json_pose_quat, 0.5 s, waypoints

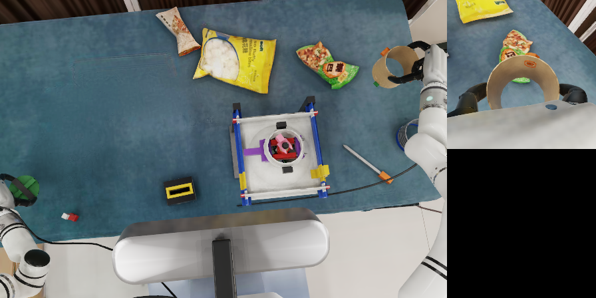R 581 -510 206, 49 46 -74, 78 -61 14, 87, tips -2 80 137, -11 156 146, -18 69 92, -34 75 80, -50 77 69. L 382 513 96, 29 -27 -92, 74 67 4, 73, tips 1 84 133, 16 147 147, 21 69 88, 37 74 78, 53 78 69. Camera 199 -6 1119, 22 -3 -97, -11 -99 0
{"right": {"position": [0.581, -0.510, 0.206], "rotation": [0.098, -0.828, -0.429, -0.347], "gripper": 0.087, "thumb": [-0.002, 0.080, 0.137], "index": [-0.011, 0.156, 0.146], "middle": [-0.018, 0.069, 0.092], "ring": [-0.034, 0.075, 0.080], "little": [-0.050, 0.077, 0.069]}, "left": {"position": [0.382, 0.513, 0.096], "rotation": [0.193, 0.403, 0.893, -0.064], "gripper": 0.073, "thumb": [0.001, 0.084, 0.133], "index": [0.016, 0.147, 0.147], "middle": [0.021, 0.069, 0.088], "ring": [0.037, 0.074, 0.078], "little": [0.053, 0.078, 0.069]}}

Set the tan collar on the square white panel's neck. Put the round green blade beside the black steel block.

{"right": {"position": [0.604, -0.449, 0.353], "rotation": [0.074, -0.698, -0.605, -0.375], "gripper": 0.041, "thumb": [-0.002, 0.079, 0.137]}, "left": {"position": [0.393, 0.447, 0.171], "rotation": [0.093, 0.601, 0.794, -0.014], "gripper": 0.026, "middle": [0.020, 0.069, 0.088]}}
